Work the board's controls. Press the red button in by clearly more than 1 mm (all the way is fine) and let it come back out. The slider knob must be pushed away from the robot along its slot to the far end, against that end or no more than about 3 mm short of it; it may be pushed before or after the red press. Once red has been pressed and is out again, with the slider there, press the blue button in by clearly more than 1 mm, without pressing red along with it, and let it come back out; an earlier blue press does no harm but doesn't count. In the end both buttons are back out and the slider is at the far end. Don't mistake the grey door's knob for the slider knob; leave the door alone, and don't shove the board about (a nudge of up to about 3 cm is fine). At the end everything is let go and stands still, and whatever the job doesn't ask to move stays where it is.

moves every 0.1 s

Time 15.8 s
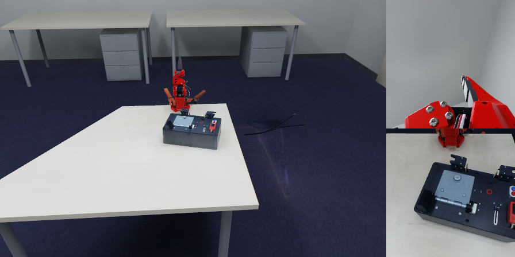C533 R485628613501414551512551586130

R500494494504501499460
R500489485510501499460
R500479469520505497460
R500472458528507500460
R500471444535506501460
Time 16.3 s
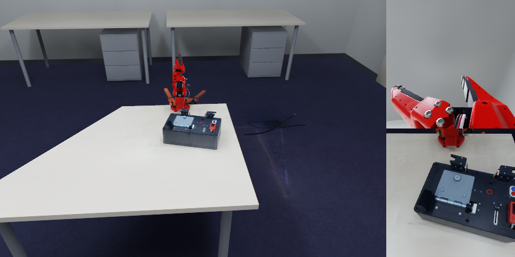C533 R484618601503403524520524595071

R500473437538509499460
R502482430540509500460
R503490431539507502460
R508500430540505504463
R511507432539504506477
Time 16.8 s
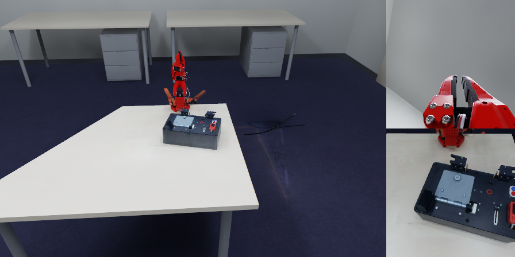C533 R485611567503410457538461584004

R516517436539501509493
R520524439539500510500
R525531446538498513500
R528538451538496515500
R531544460537495517500
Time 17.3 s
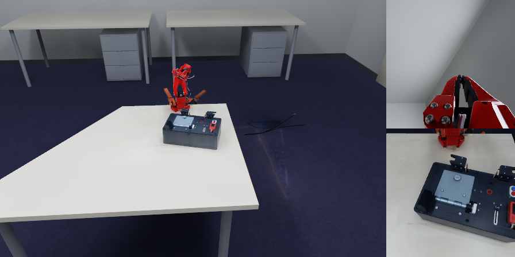C533 R494624539517459410551426543000

R532548466536493518500
R533551476536492520500
R532554483535491522500
R529555492534489522500
R526557499534489523500
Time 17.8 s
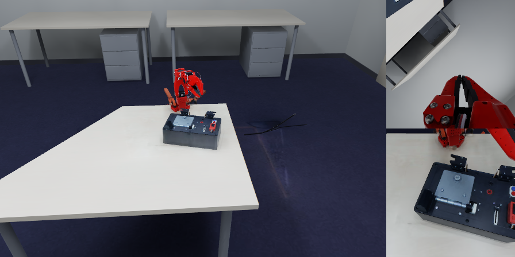C533 R508649528531527409575434506000

R520554507533488523500
R516553512533488523500
R509546515529489520500
R505539516525490517500
R501530515520492514500
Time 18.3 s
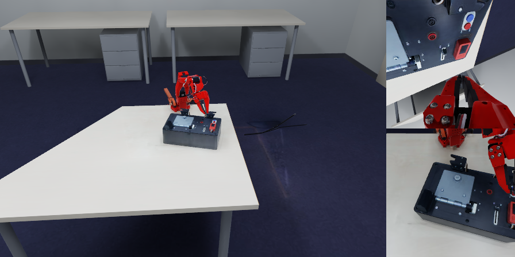C533 R512671533526576441593463494000

R501524514517493511500
R500516511512496507500
R500512508509497505500
R501507506506498503500
R502505503503499502500
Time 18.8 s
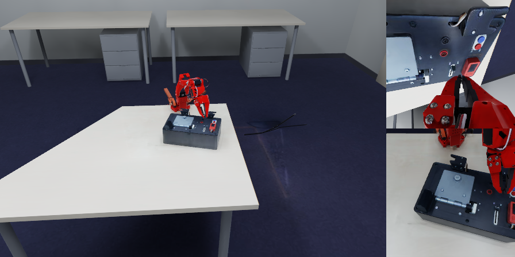C533 R511676536522585453596472494000

R502503503
R502504504502499501500
R502503504
R503502503
R502503503
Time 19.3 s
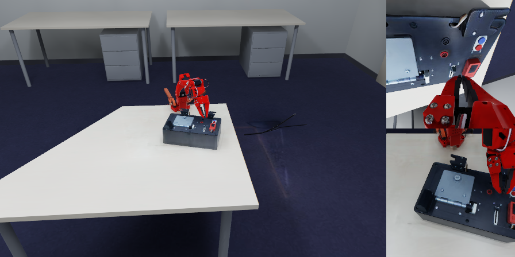C533 R511676536521586454596473494000

R502503503
R503503503
R502502503
R503502503
R502502503
R502502503
R502503503
R503502503
R507509503503497501500
R511516503503496501500
R509519503504497502500
R504518503505498502500
R502516502503499502500
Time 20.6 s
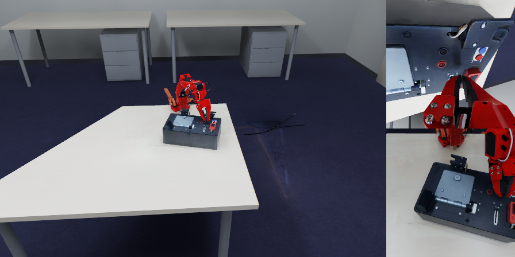C533 R513682536522588457596474495000

R502515503
R501515505
R500513506
R500510506
R500507505503499501500
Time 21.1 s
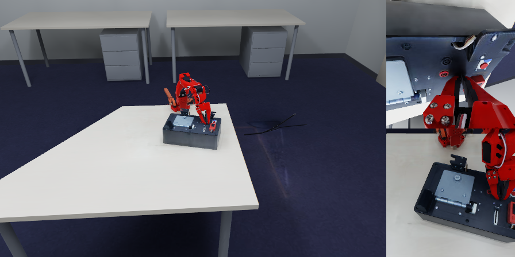C533 R513685536522587455596473496000

R501506505503499501500
R501506505503499501500
R501506505503499502500
R500507505504499502500
R501507505503499502500
R501506504503499501500
R500507505504500502500
R501507505504499502500
R501506504503499501500
R501506504503499501500
R501506504503499501500
R497500502501501501500
R493493499499503500500
R494495494498503499500
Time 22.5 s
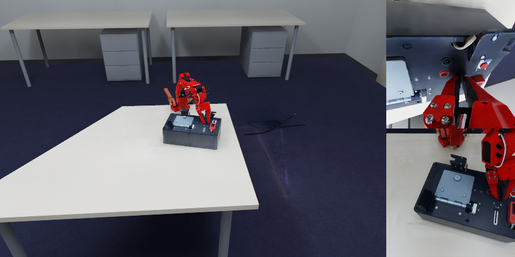C533 R513685536522586454596473496000

R496500491497503499500
R496503487496503498500
R497506484497504498500
R496506484497504499500
R496504484496503498500
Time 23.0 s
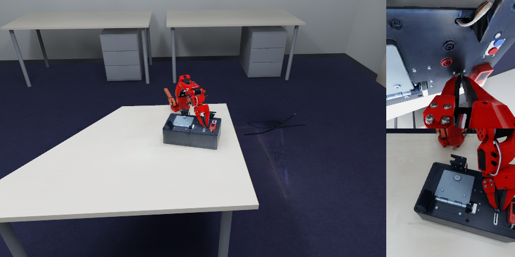C533 R511685529522582447595470493000

R496502484495503498500
R495503485496503498500
R496503488496503498500
R496503491496502498500
R497502495
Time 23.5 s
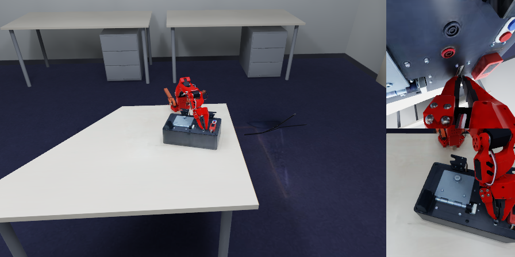C533 R511685524523577441594466492000

R497502497
R497502498
R497501498
R497502499
R497501498
R497501498
R497502499
R497501498
R497502498
R497500498
R497502499
R497501498
R503495504502499501500
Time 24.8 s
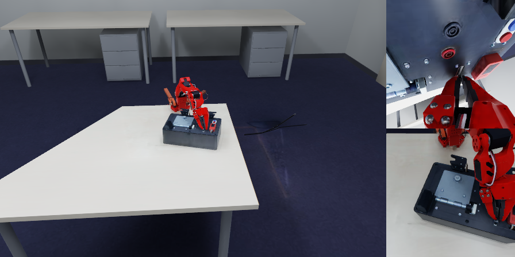C533 R511685524523577441594466492000

R509489510504496501500
R518489518504492502500
R524492525505490502500
R527496530507488503500
R524501532508488504500
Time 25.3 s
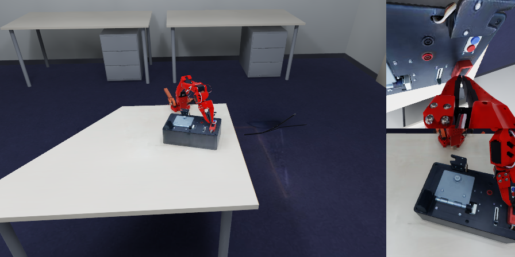C533 R518680532528581448595469503000

R519505527508490504500
R515507521507492504500
R508510513507496504500
R505511509507497504500
R501512506505498503500
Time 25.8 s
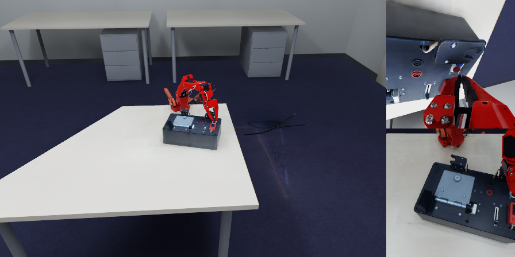C533 R523682538528586457596473508000

R501511505503499502500
R501512506
R501512506
R500513507
R499516509503499502500
